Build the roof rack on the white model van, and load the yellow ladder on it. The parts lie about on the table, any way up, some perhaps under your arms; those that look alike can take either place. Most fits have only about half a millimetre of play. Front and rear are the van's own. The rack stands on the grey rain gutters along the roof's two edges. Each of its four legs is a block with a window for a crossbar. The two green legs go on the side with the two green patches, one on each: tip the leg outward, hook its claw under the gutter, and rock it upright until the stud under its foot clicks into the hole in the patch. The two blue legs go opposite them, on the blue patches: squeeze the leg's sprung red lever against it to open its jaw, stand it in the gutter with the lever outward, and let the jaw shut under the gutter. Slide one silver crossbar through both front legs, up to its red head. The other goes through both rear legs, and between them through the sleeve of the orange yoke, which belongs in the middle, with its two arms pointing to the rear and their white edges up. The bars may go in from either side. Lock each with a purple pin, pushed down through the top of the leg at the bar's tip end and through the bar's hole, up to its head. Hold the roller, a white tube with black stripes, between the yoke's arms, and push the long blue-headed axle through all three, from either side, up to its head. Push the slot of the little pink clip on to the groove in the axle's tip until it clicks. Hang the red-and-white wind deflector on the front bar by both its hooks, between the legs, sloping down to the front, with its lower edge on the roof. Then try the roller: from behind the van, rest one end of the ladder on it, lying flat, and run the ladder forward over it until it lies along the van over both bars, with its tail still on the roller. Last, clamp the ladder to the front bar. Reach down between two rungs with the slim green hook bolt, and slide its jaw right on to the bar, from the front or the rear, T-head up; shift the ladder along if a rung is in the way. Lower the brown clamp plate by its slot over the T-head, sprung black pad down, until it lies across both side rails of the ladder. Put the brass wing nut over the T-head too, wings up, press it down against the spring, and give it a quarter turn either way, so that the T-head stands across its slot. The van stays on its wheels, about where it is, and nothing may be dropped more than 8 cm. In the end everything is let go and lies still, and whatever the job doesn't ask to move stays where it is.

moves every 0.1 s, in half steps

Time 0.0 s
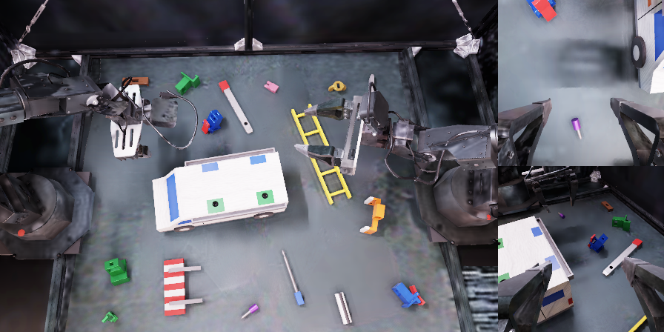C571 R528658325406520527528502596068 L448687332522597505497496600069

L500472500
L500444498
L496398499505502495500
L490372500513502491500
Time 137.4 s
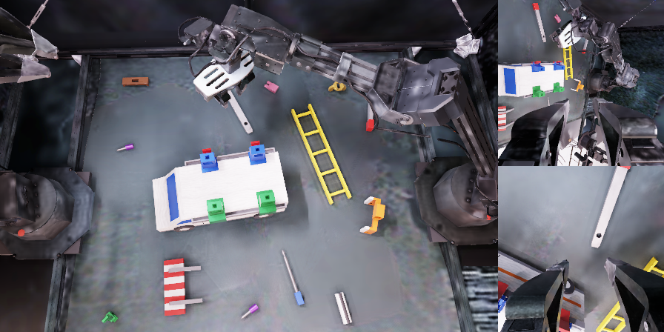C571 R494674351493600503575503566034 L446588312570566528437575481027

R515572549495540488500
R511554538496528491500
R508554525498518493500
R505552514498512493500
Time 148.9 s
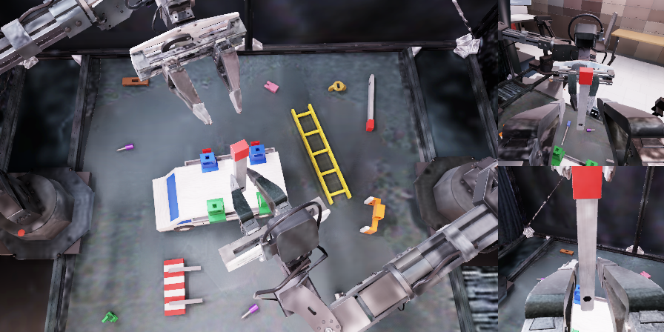C571 R499621291455507589589504545016 L496604303544519412588511547037

L502482482504506493500
L500482482504506491500
L497480487502504492500
L494476490502502492500
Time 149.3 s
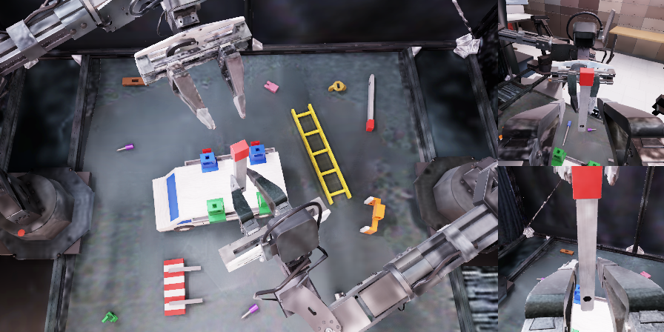C571 R499621291455507589589504545016 L497604301543519412589509545037

L494478490499502494500
L494478492499500494500
L494478492499500494500
L494478492501500494500
L494482490
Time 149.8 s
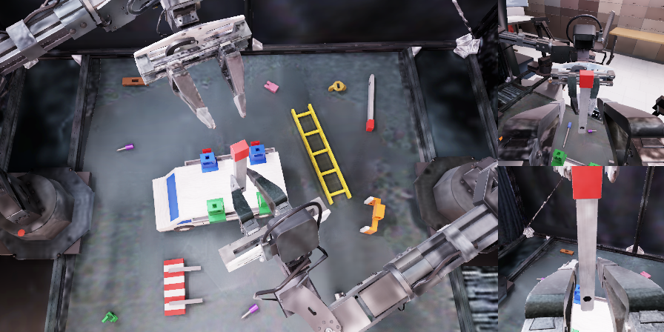C571 R499621291455507589589504545016 L497603301543519412589508545037

L494484492
L497492497
L496494499
hold
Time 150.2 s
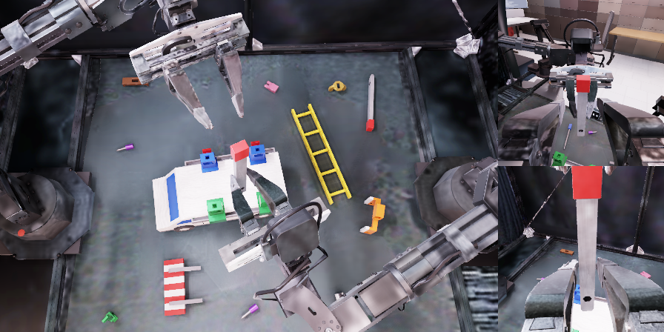C571 R499621291455507589589504545016 L496602300543518412589507545037

hold
hold
hold
L508506485
L513508470
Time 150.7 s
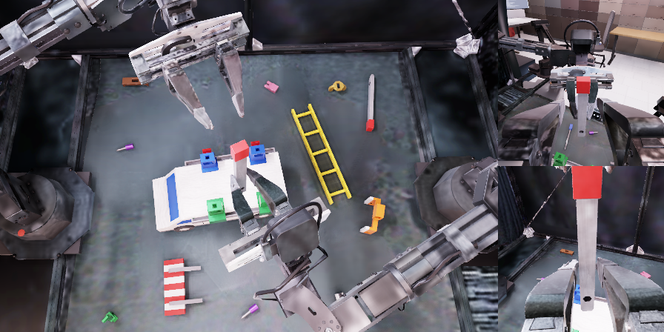C571 R499621291455507589589504545016 L497601299544518412589506545037

L515512463
L512514466501500502500
L511514474
L509514480
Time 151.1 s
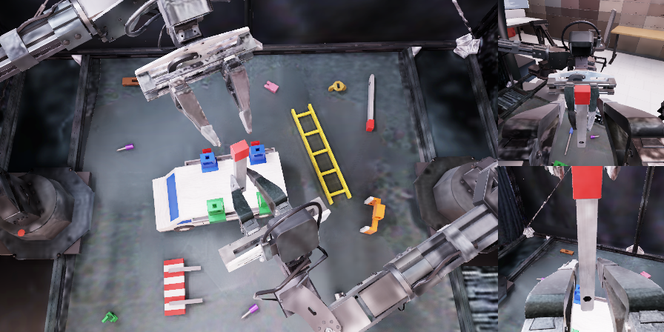C571 R499621291455507589589504545015 L499602295544519412589505546037

L507514481
L506512483
L504512484
L503512486
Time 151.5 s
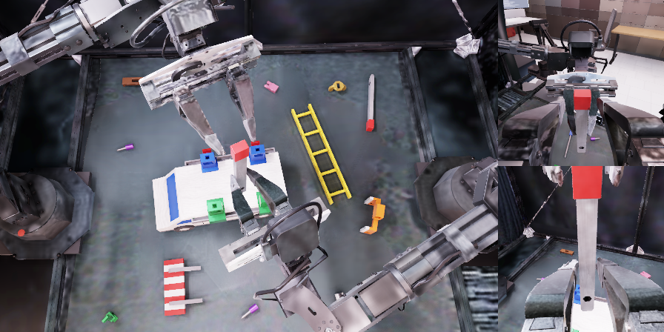C571 R499621291455507589589504545015 L500602292544519412589505546037

L505514487
L505512489
L502512492
L501512496
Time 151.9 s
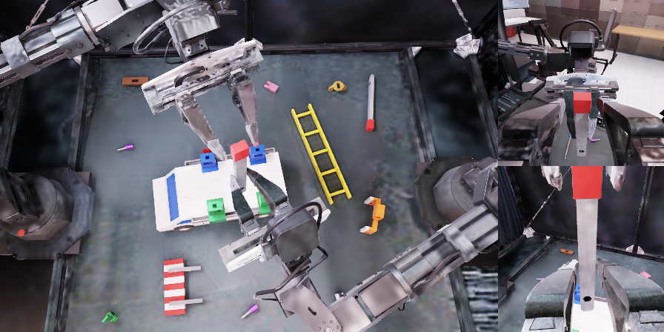C571 R499621291455507589589504545015 L501603290544519412589505546037

L499512496
L499510496
L499510496
L500508498
L500506498
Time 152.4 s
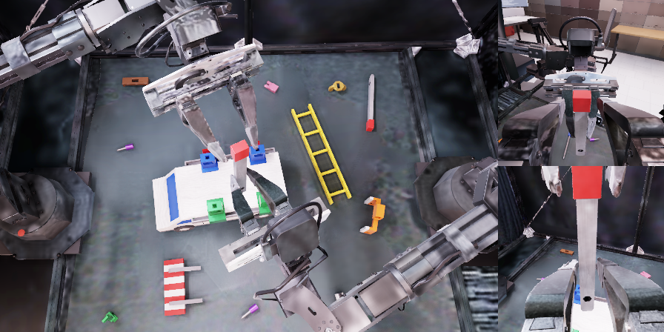C571 R499621291455507589589504545015 L501604290544520412589506546037

hold
hold
hold
hold
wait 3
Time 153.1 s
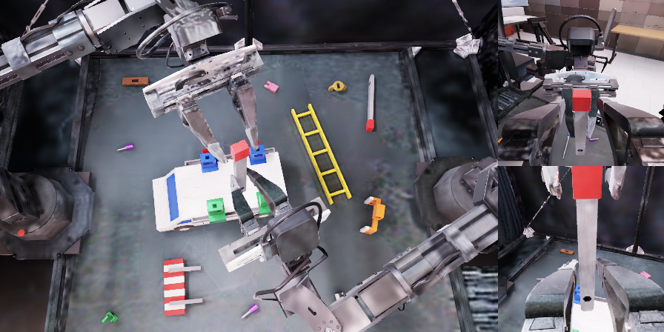C571 R499621291455507589589504545015 L501604290544520412589506546037

L500500500500500500462
L500500500500500500462
L500500500500500500477
L500500500500500500481
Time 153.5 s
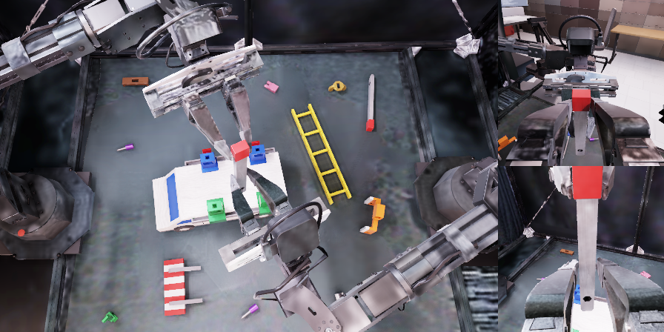C571 R499621291455507589589504545015 L501604290544520412589506546020

L500498500500500500481
L501500502500500500481
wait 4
R500500500500500500514
R500500500500500500510
R500500500500500500507
hold
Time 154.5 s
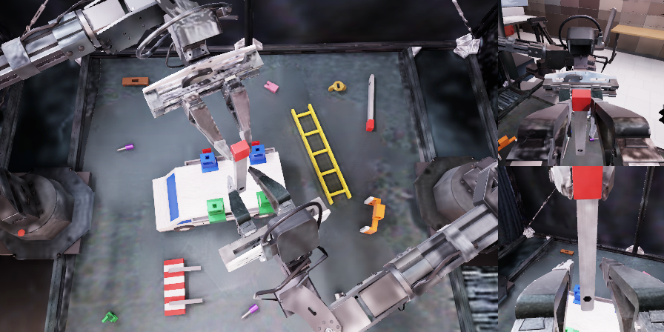C571 R499621291455506589589504545025 L501604290544520412589506546020

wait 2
R504500493
R507500487
R512500476
R514498468
R512500468
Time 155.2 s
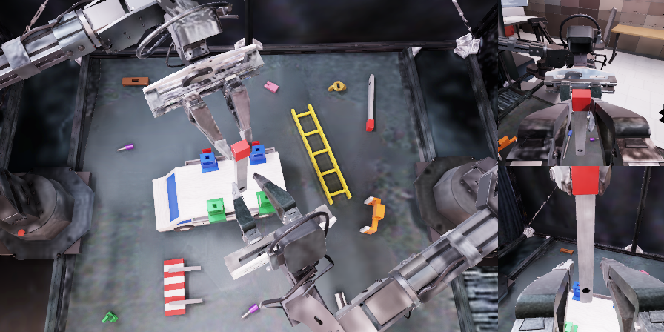C571 R501621288455506589589504545025 L501604290544520412589506546020

R511498474
R508498477
R505500479
R505500479
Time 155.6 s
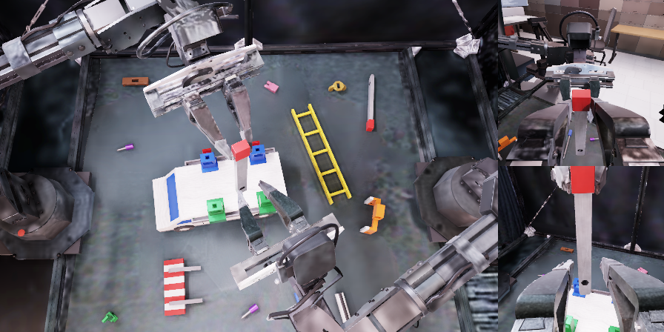C571 R503620285455506589589504545025 L501604290544520412589506546019

R506502477
R502504482
R499504487
R496506491
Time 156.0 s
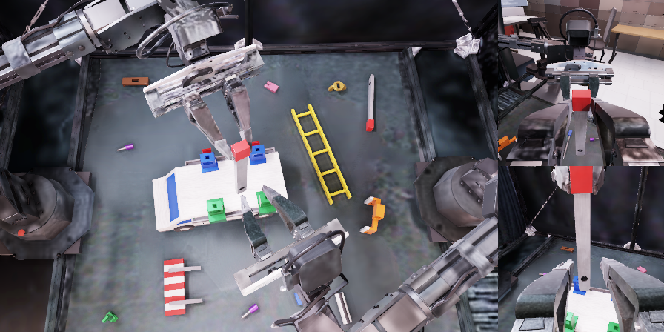C571 R504620283455506589589505545025 L501604290544520412589506545019

R496506493
R496508493
R496508493
R498506493
R499504494
hold
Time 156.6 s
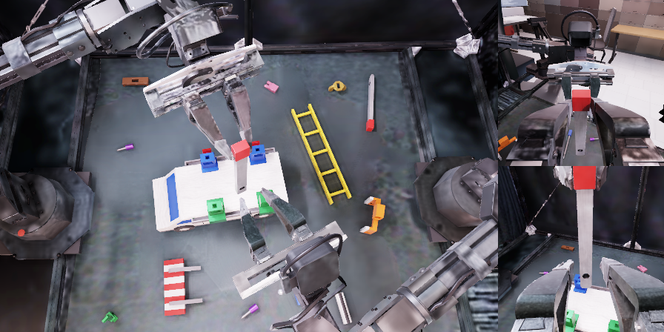C571 R503621282455507589589504545025 L501604290544520412589506545019

hold
hold
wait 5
R500500500500500500540 L490496506506502501490
R500498500500500500540 L483494512516504504490
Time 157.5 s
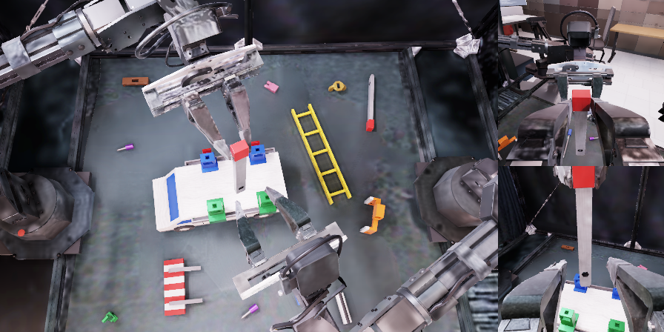C571 R503621282455507589589504545048 L500604290542522412589505545019

R500500502500500500529 L483500492529504509490
R500500500500500500510 L489510470536504511490
R503488497505496497500 L494516451542508512490
R506476491508494494500 L493516438545510511490
